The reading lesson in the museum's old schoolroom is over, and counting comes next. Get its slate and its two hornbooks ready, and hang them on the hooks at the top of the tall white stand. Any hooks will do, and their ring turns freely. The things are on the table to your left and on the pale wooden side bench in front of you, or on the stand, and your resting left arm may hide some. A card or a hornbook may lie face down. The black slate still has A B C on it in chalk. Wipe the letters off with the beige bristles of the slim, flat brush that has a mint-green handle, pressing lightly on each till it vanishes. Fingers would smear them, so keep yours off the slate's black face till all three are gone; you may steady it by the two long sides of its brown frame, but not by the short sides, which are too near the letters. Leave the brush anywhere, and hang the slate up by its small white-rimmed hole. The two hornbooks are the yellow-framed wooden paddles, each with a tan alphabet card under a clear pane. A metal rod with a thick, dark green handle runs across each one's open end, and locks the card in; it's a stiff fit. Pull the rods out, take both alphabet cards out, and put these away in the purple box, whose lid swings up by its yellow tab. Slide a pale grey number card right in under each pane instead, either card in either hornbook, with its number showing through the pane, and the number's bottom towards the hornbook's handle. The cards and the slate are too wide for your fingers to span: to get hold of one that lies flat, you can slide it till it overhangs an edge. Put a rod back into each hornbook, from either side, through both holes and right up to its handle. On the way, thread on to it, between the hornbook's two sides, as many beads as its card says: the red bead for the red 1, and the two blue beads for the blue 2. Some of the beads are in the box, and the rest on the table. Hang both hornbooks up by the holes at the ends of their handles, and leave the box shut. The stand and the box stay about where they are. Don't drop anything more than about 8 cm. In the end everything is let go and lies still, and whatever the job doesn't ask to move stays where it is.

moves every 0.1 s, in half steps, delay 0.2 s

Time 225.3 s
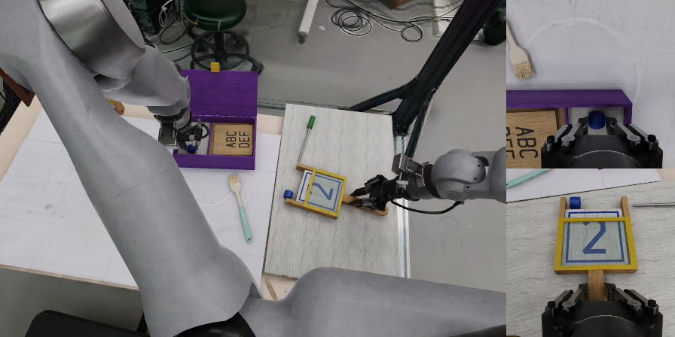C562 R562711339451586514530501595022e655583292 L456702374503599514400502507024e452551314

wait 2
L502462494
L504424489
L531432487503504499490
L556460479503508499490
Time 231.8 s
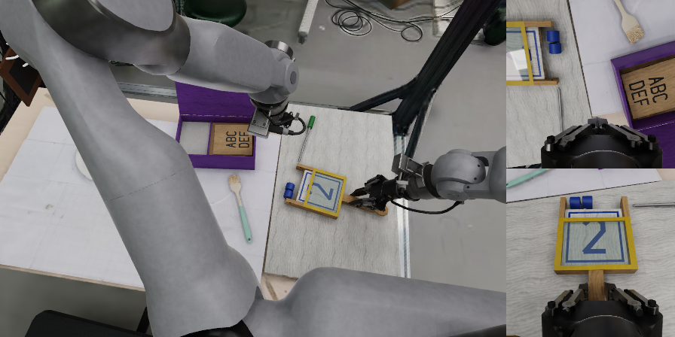C562 R562711339451586514530501595022e655583292 L514682376511596525406502535000e459545314

L478474545
L478472545507498499500
L475468552507500499500e504488491
L468462563507498499500e506486491
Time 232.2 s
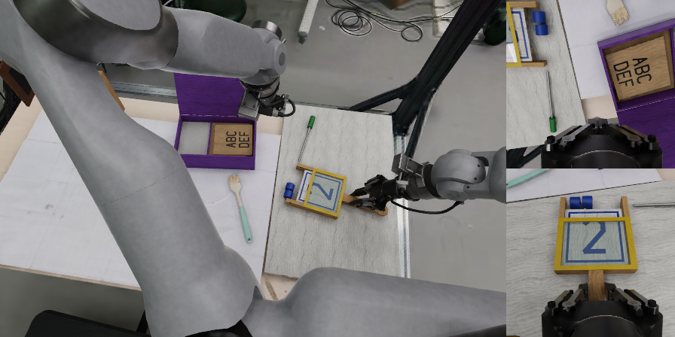C562 R562711339451586514530501595022e655583292 L510676386512595529406502535000e456545312

L476472544506498500500
L477472542507500499500
L474468550507500499500
L466462564509498499500e508492497
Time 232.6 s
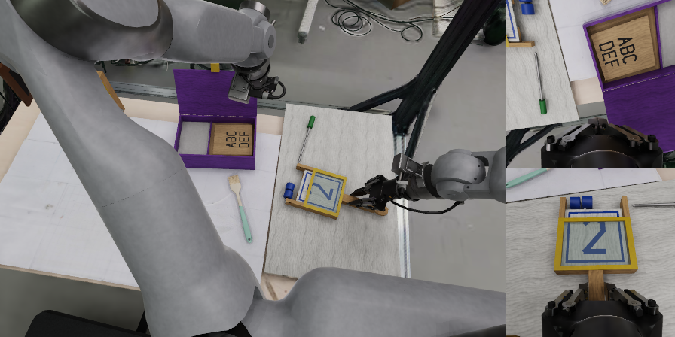C562 R562711339451586514530501595022e655583292 L506670395514594533406502534000e457543311

L478472543e516488498
L474474543506498500500
L471468551507498499500
L465464561507498499500
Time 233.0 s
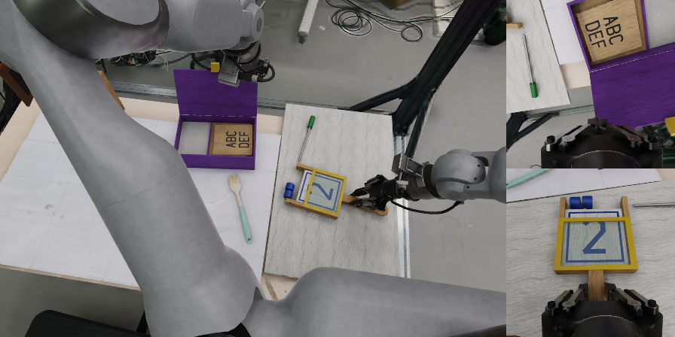C562 R562711339451586514530501595022e655583292 L501665405515592537406502534000e457543311

L473478541e516494504
L464490537504498500500e517496507
L449494542
L434492551504498500500
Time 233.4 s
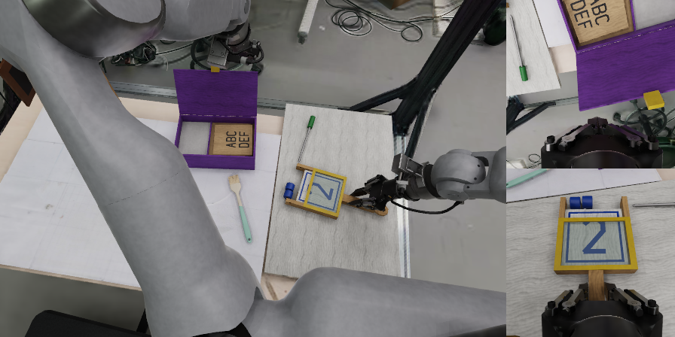C562 R562711339451586514530501595022e655583292 L497659414516590540406502534000e458543312

L458496530
L454510518e508506507
L445524514e508510512
L436524515
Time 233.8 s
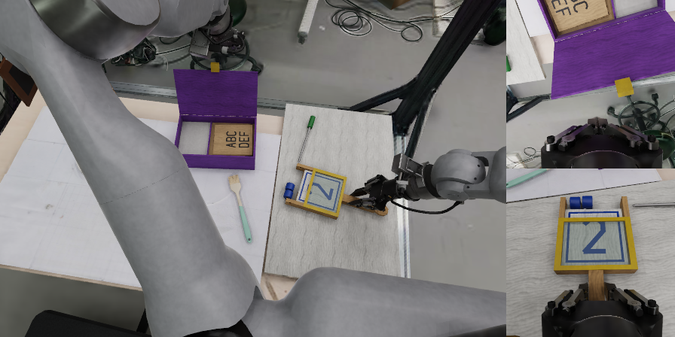C562 R562711339451586514530501595022e655583292 L488658422517589543406502534000e457545313

L455522495
L469522481
L478514468
L486498464e499476480
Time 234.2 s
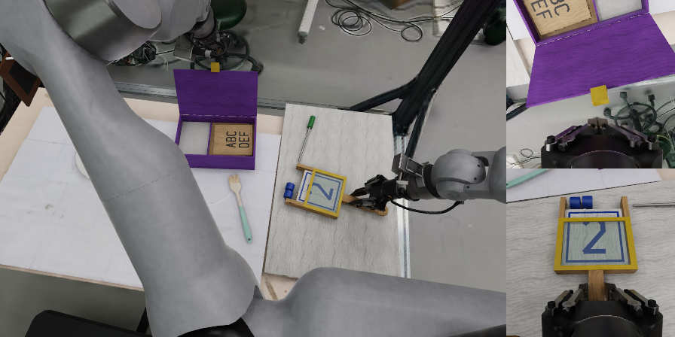C562 R562711339451586514530501595022e655583292 L479663423517589543406501533000e457547314

L494484457e501462470
L493484443
L491486430495500502500
L492490423492500503500
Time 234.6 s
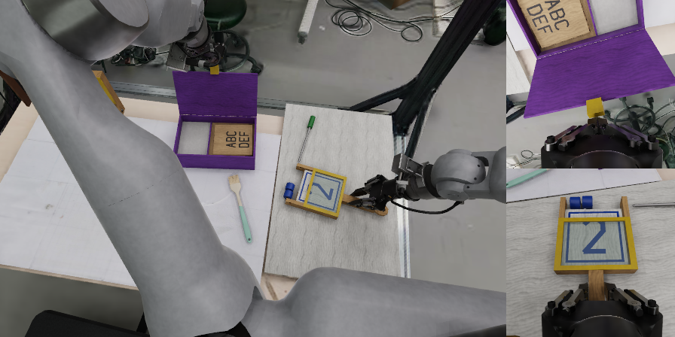C562 R562711339451586514530501595022e655583292 L476662416516589543406501533000e455543309

L494496446493500501500
L494502446493500501500
L491506432490500504500e512470475
L493508432490502504500e518470477
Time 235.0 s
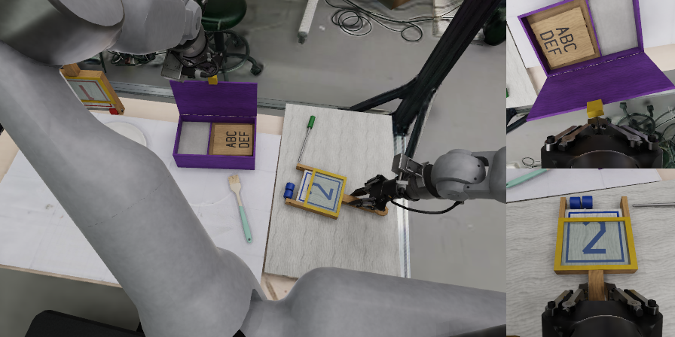C562 R562711339451586514530501595022e655583292 L475660404515590540406501533000e453537302

L494514435
L493520431
L494520433
L496526436
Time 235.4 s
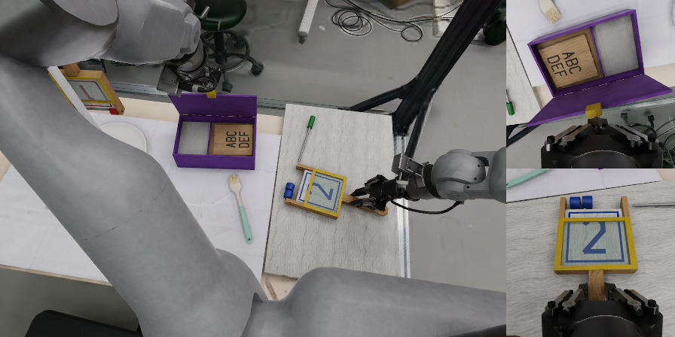C562 R562711339451586514530501595022e655583292 L474661392514592536406501534000e454532297

L496534436
L496536440
L498542445e497500497
L497548447e498504506
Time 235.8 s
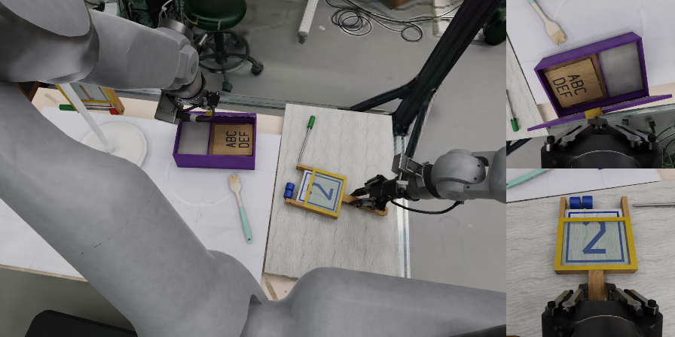C562 R562711339451586514530501595022e655583292 L473667380514592536406501534000e450531293

L496548447
L497556454
L496560462
L497560460
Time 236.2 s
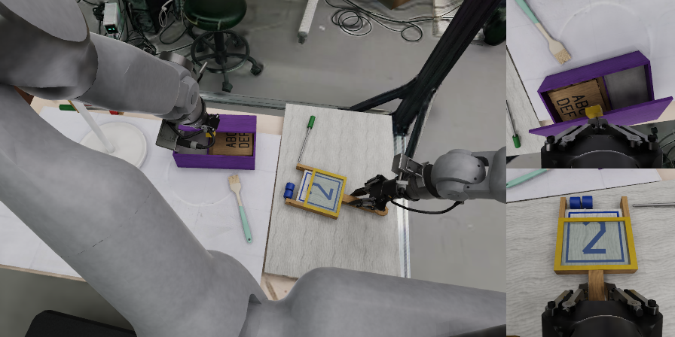C562 R562711339451586514530501595022e655583292 L473675372514592536406501534000e449532294

L499552471
L500544478
L500536483
L503528488
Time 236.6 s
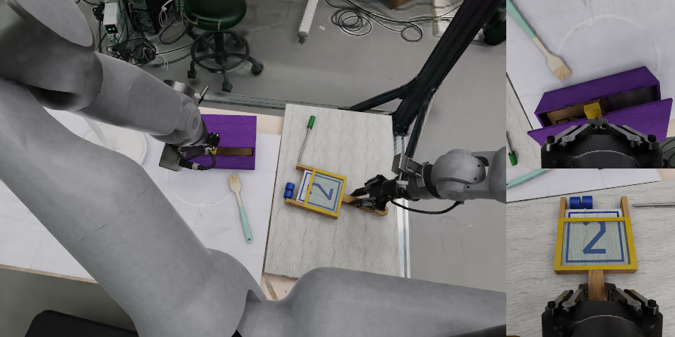C562 R562711339451586514530501595022e655583292 L472686366513592536406501534000e447537298

L502522490
L501516492
L502514494e506506511
L501514496e508506512
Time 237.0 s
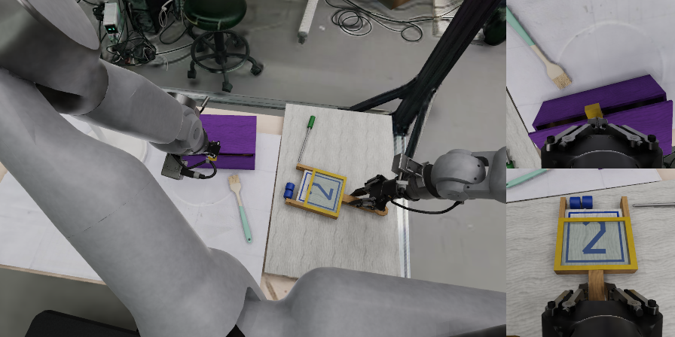C562 R562711339451586514530501595022e655583292 L472691364513593535406501534000e446540301

L501514496
L499512497
L501512498
L500508500
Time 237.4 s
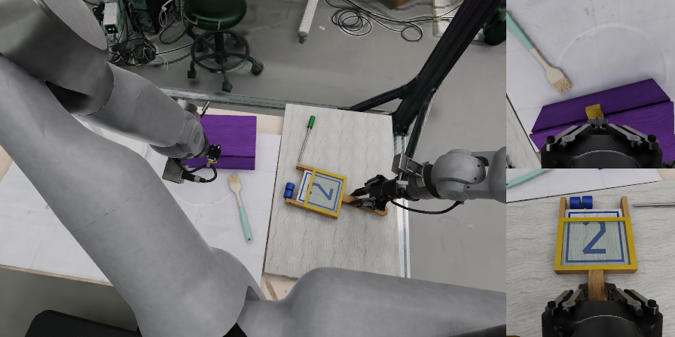C562 R562711339451586514530501595022e655583292 L472694363514593535406501534000e447542303

hold
hold
hold
hold
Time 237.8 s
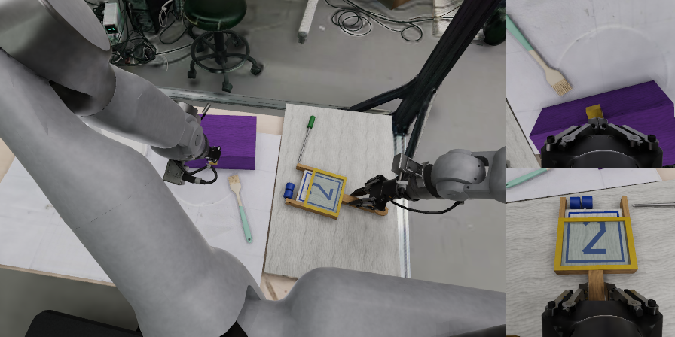C562 R562711339451586514530501595022e655583292 L472695363514593535406501534000e447542304

L518476503
L537454504
L551440507
L557464519
L563486530
L563498530
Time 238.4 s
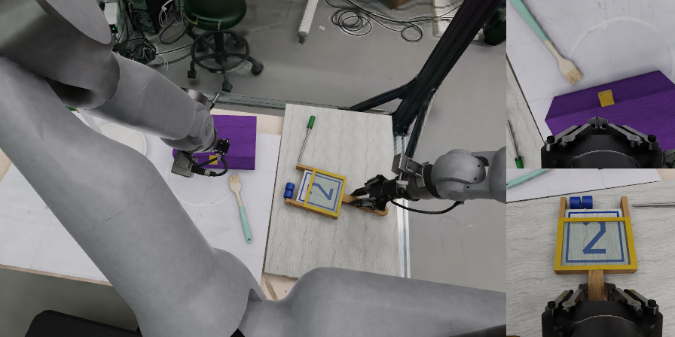C562 R562711339451586514530501595022e655583292 L479688365513593535406501533000e450538302

L563504532
L564506534
L566508535e552512538
L541506521e536506523
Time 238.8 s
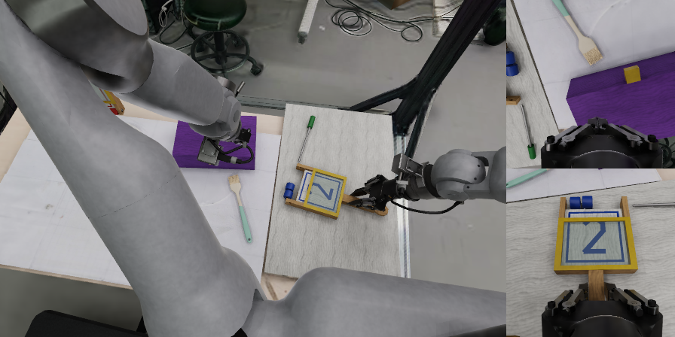C562 R562711339451586514530501595022e655583292 L492687371514593535406501533000e457539307

R497500501 L539506522
R493500501 L548508530
R492500503 L565508537
R495500502 L539506520
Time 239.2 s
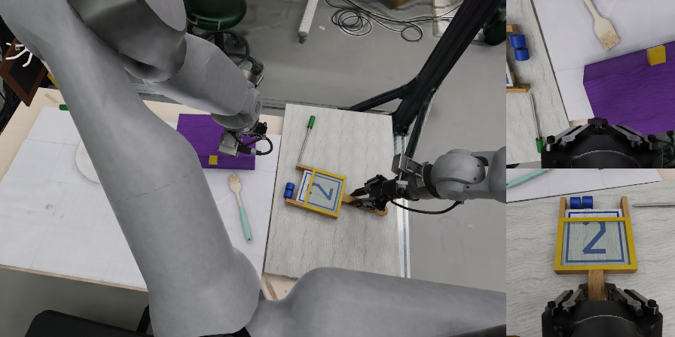C562 R562711339452586514530501596022e655583292 L502688377514593535406501533000e464541312

R495500502 L539508520496500500534
R493500501 L551512529493498501534
R492500503 L567510542497500501526
R495500502 L540508525500502500508
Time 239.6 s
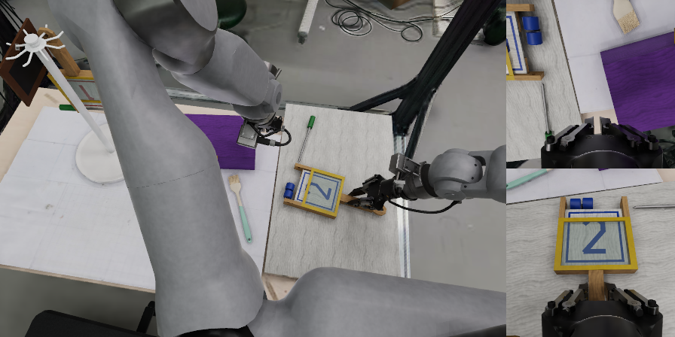C562 R561711339452586514530501596022e654583293 L511690382513593533406502533018e471544317

R497502501 L537512521497502501500
R499504502 L548516530492500503500e517538526
R499504502 L566516539493500501500e522548532
L543508526
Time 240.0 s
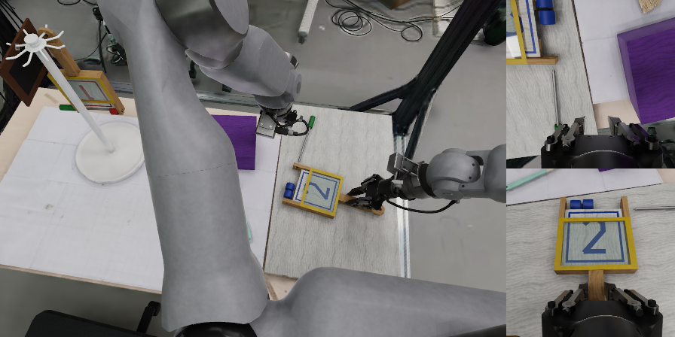C562 R560711339452586514530501596022e654583293 L520693388512594531406501534034e478549322

L539510522496500500500
R499502502 L549516528492500503500
R499504502 L561516537493500501500e525556529
L539510526e498548521
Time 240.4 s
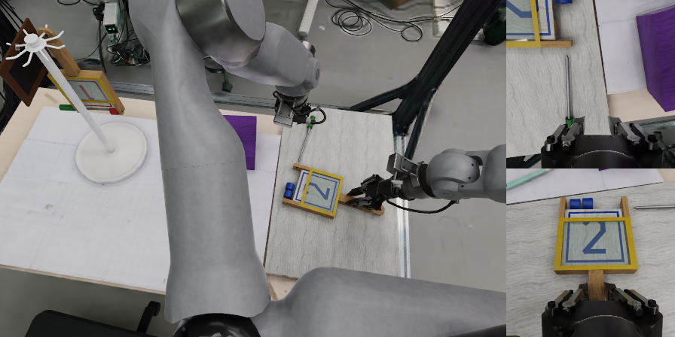C562 R560712340452586514530501595022e654583294 L530695393511596526406502533034e482556327

L532510522496498499500
L532510517495500502500
L532508517
L524506516497500501500e497534512
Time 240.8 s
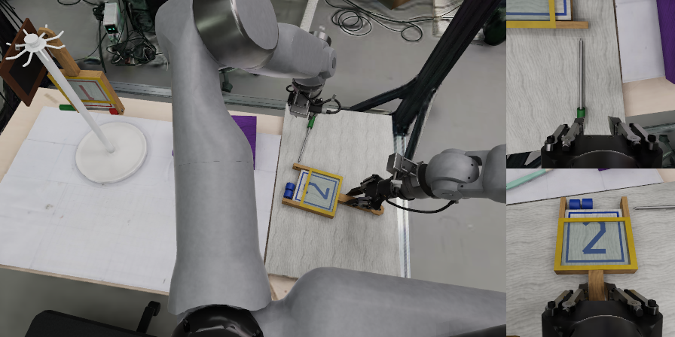C562 R560712340451586514530501595022e653584294 L538698398510597523405502533034e485564331

L517506511e488536513
L520504510
L515502506
L513504505497500501500
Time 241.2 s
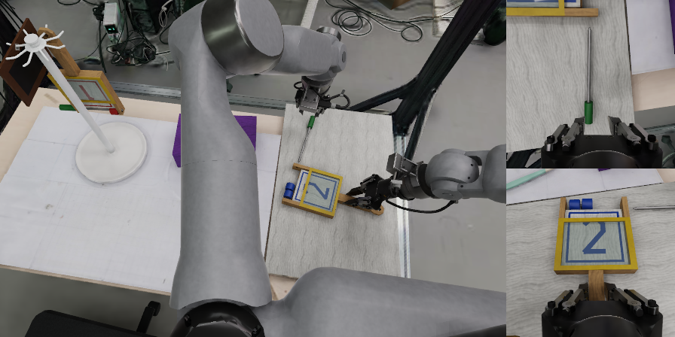C562 R560712340451586514530501595022e653584294 L542699401509597521405501533034e487570333

L514504503e497524507
L513502505e493526508
L512504503
L506502502
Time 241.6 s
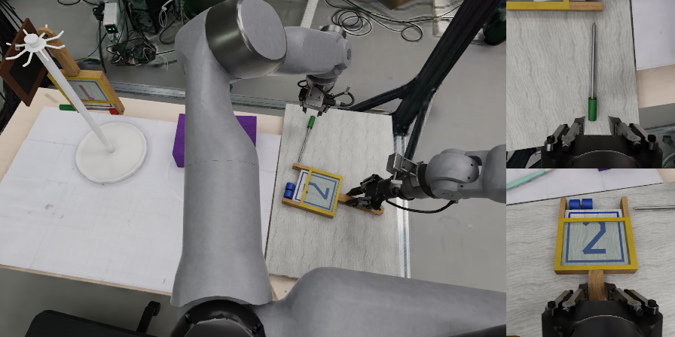C562 R560712340451586514530501595022e653584294 L545700402508598520405501533034e488573334

hold
hold
hold
hold
